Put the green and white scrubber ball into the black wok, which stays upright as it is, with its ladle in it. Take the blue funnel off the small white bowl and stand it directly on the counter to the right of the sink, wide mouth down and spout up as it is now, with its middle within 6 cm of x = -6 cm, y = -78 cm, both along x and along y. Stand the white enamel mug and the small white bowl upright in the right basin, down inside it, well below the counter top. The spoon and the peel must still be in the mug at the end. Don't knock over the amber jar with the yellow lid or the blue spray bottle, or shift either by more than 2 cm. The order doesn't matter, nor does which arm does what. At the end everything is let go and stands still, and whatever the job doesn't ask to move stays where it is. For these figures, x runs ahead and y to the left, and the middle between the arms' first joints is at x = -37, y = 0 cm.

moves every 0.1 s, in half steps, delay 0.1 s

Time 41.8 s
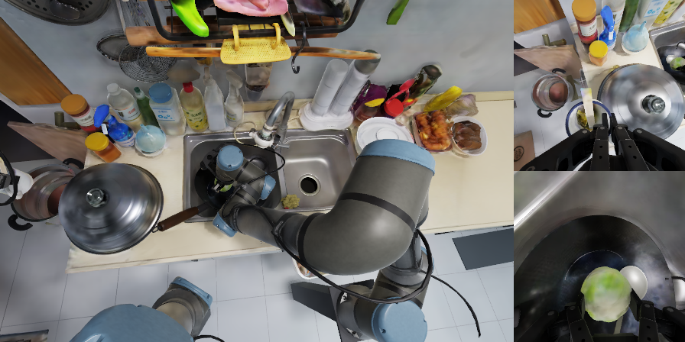C566 R485736339488598513559497581061 L371639302504596527599500485006

R493556512
R495546510
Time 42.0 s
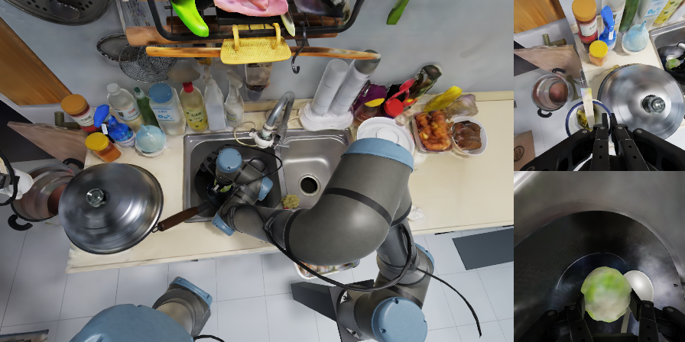C566 R484742340488598513559497581061 L371639302504596527599500485006

R496524507
R499510502
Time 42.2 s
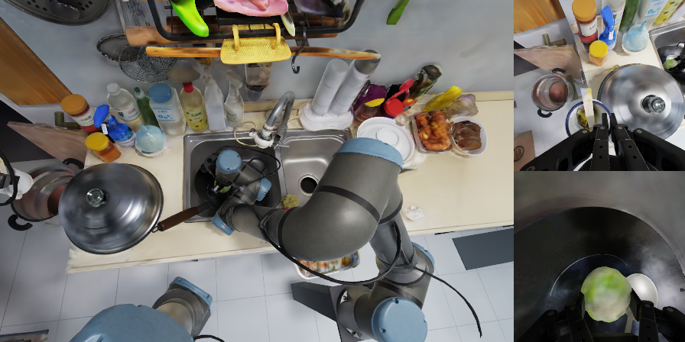C566 R483746341488598512559497581061 L371639302504596527599500485006

hold
hold
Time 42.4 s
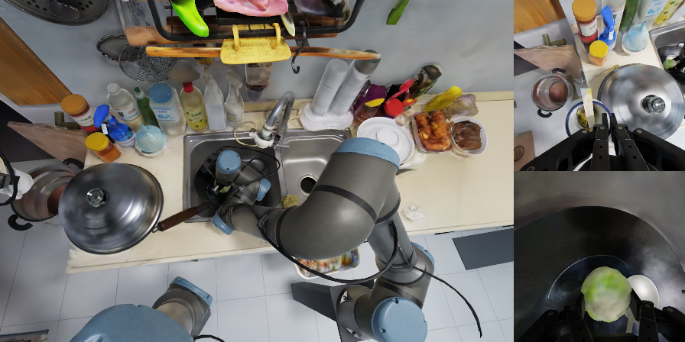C566 R483747342488598513559497581061 L371639302504596527599500485006

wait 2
R498498501499500498527
R498498501499500498527
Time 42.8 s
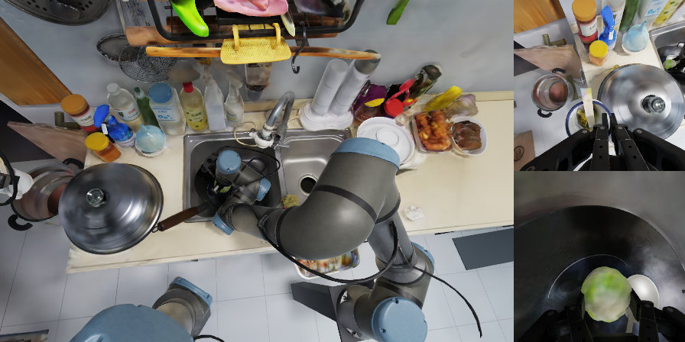C566 R483747341488598512559497581061 L371639302504596527599500485006

R499474498500500500527
R500452494500500500520
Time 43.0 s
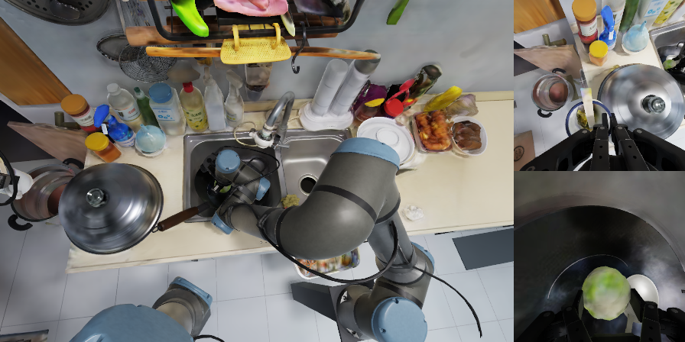C566 R483746342488599512559497581073 L371639302504596527599500485006

R501410489500500500508
R500388485
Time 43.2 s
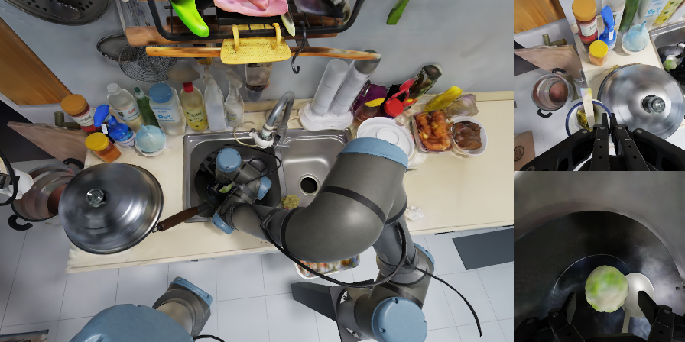C566 R484741341488599512559497581088 L371639302504596527599500485006

R493360485502502501500
R486354488503502503500
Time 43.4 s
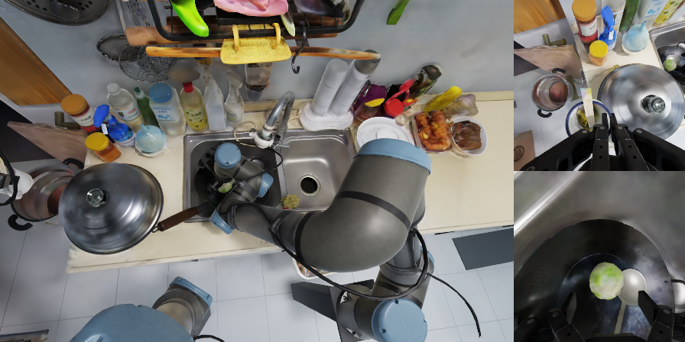C566 R484730340488599512559497581088 L371639302504596527599500485006

R467350495506506505500
R453352504507510508500
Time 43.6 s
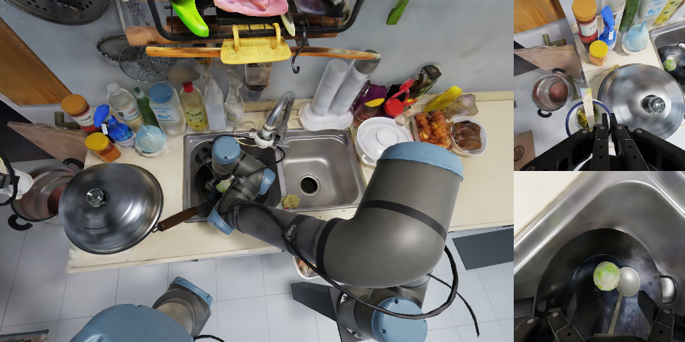C566 R482717339487598513560497580088 L371639302504596527599500485006

R429362515510516512500
R417372521510518514500
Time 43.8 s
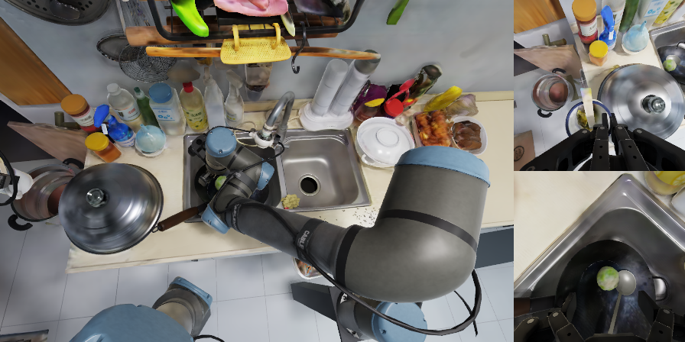C566 R477704339485598516563497577088 L371639302504596527599500485006

R397386531513522515500
R390394536513524517500
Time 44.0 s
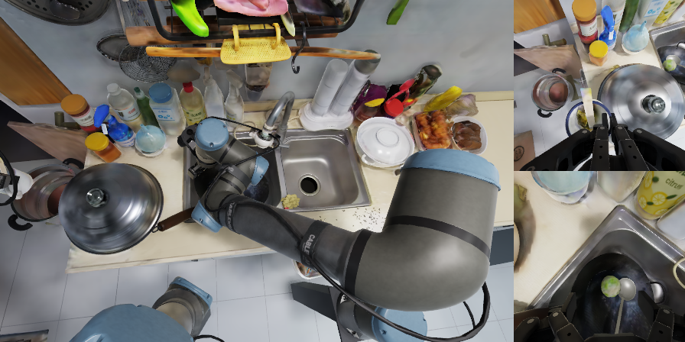C566 R469692342482596521568497573088 L371639302504596527599500485006

R381408542515524516500
R382418544513522515500
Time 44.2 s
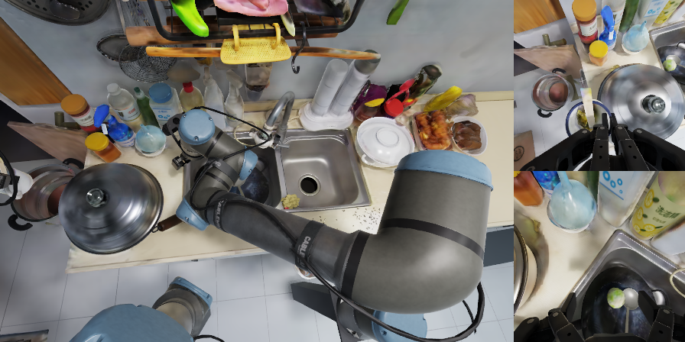C566 R459683345478594527574498568088 L371639302504596527599500485006

R375432550512518513500
R373442555510516512500
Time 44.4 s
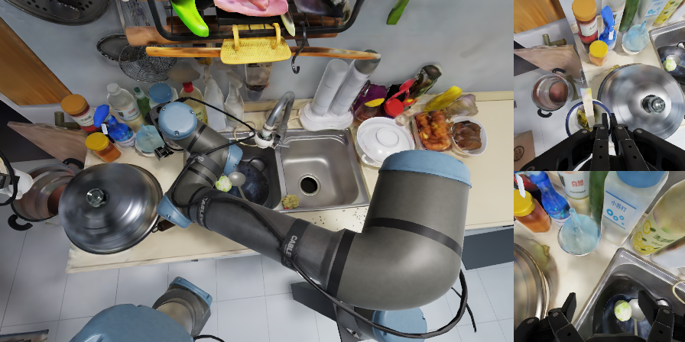C566 R448675350476591532578499562088 L371639302504596527599500485006

R383464554506510506500
R398476550503508503500
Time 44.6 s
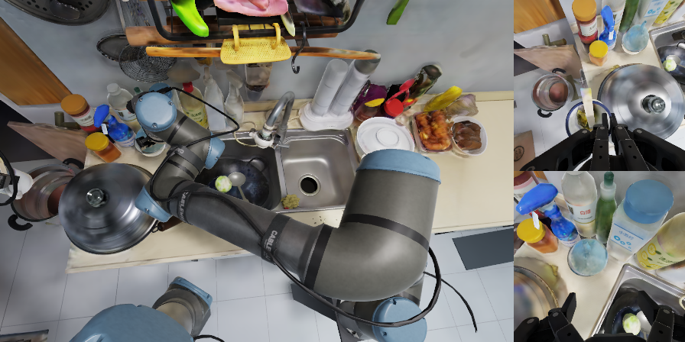C566 R436670355474589536581500559088 L371639302504596527599500485006

R422490538
R437494532502502501500
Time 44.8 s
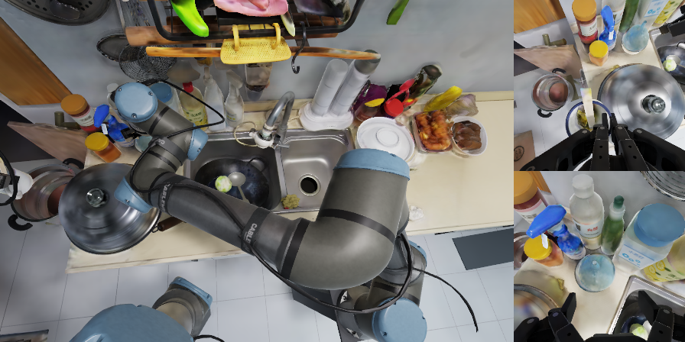C566 R427668360474589538582500557088 L371639302504596527599500485006

R454500522
R463502517
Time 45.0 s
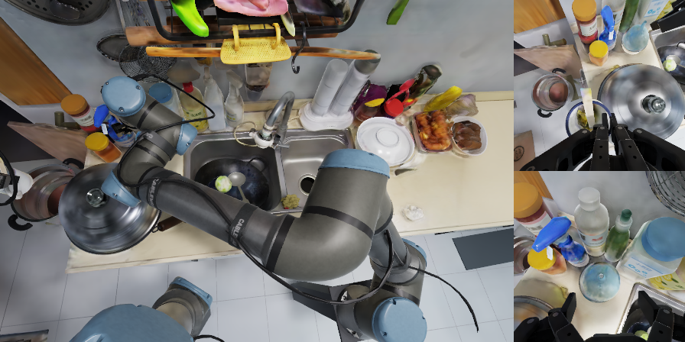C566 R422667362473588538582500557088 L371639302504596527599500485006

R481502508
R493504504
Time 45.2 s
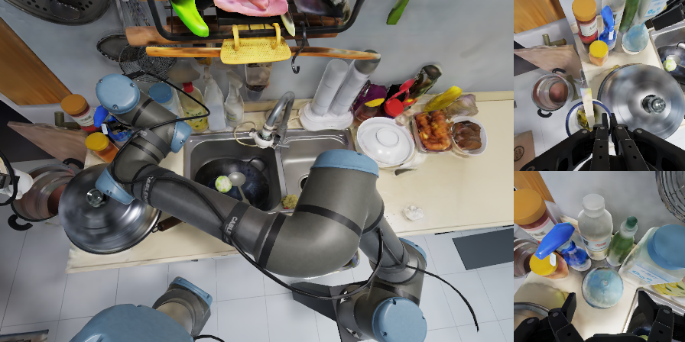C566 R419667364473588539582500557088 L371639302504596527599500485006

hold
hold
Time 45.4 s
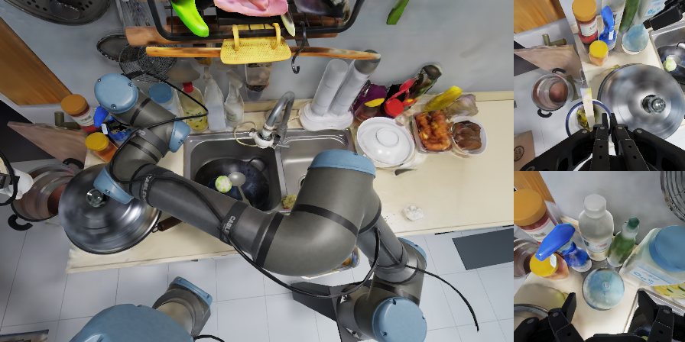C566 R418668364473588539582500557088 L371639302504596527599500485006

hold
R496524507500500500460
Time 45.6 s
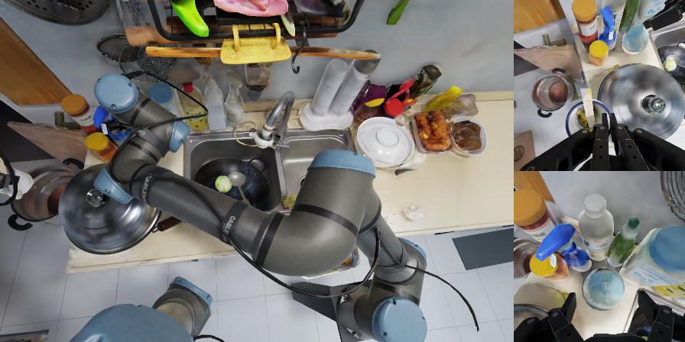C566 R418668364473588539582500557088 L371639302504596527599500485006

R494550514500500500460
R491564519500500500460
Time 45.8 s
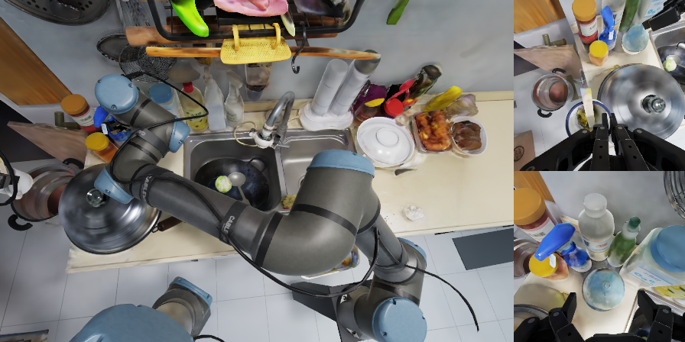C566 R418670365473588539582500557079 L371639302504596527599500485006

R493562519499500498471
R494548514499500498486
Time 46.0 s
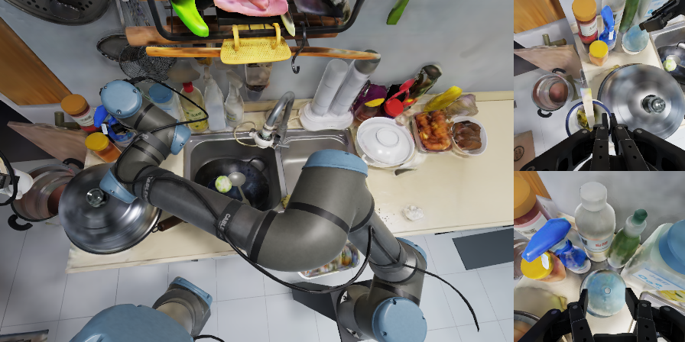C566 R417676366473588539582500557051 L371639302504596527599500485006

R495536512
R500518506
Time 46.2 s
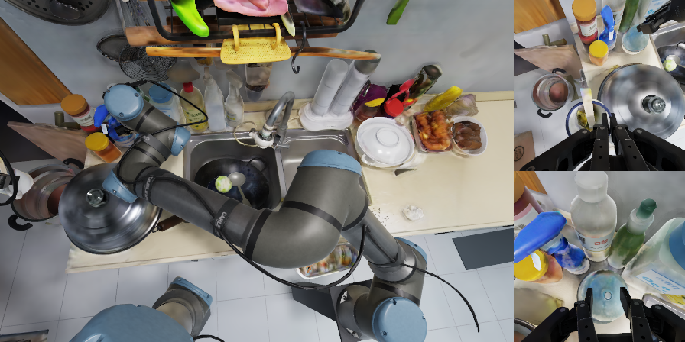C566 R416680368474588539582500557043 L371639302504596527599500485006

R501508504
hold
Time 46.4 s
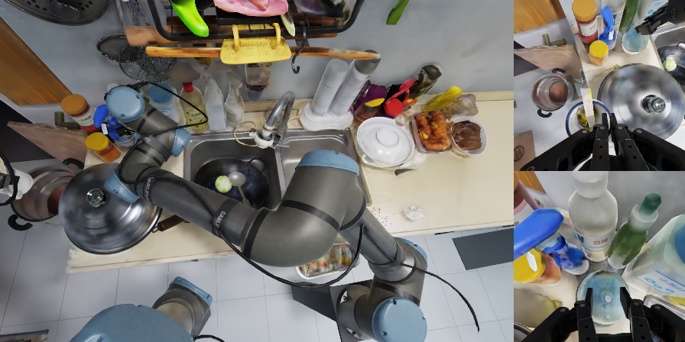C566 R416681368474588539582500557042 L371639302504596527599500485006

hold
hold
R500500500500500500460
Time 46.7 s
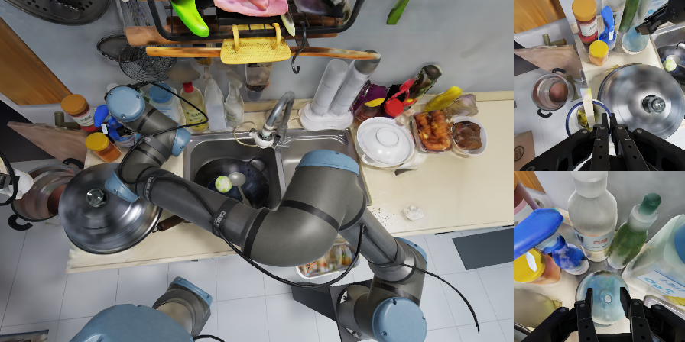C566 R416681368474588539582500557042 L371639302504596527599500485006

R500500500500500500460
R500500500500500500460
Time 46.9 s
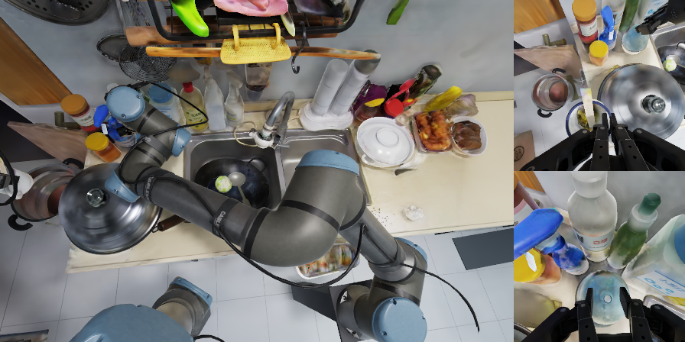C566 R416681368474588539582500557034 L371639302504596527599500485006

R500500500500500500474
R501484498500500500485
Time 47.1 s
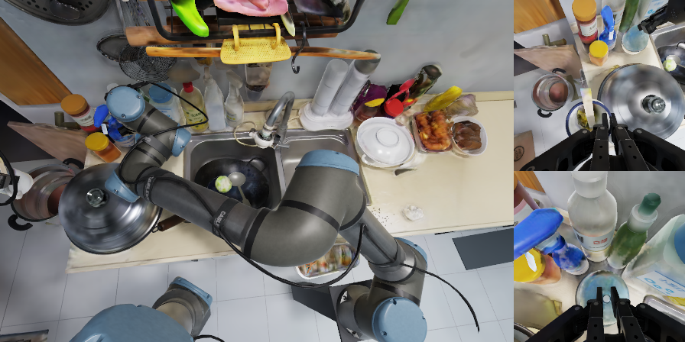C566 R416681368474588539582500557015 L371639302504596527599500485006

R503468495500500500485
R510438486500502500485
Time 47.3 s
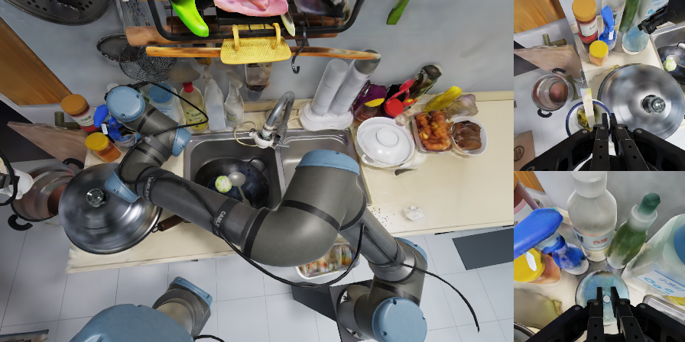C566 R417681368474589538582500557015 L371639302504596527599500485006

R519420480
R552432457500506500490
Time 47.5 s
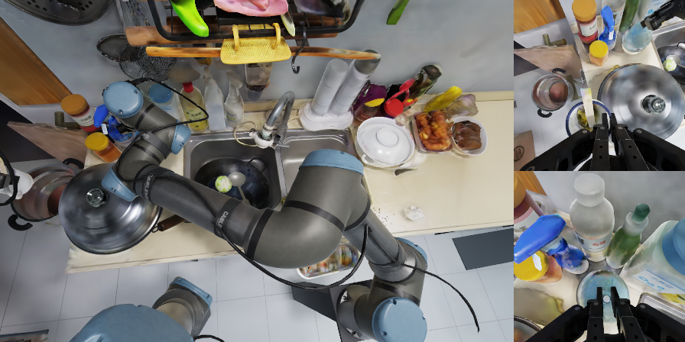C566 R418675367474589539583500556015 L371639302504596527599500485006

R583458441500508500490
R615480423501512502490 L527500500500498500493
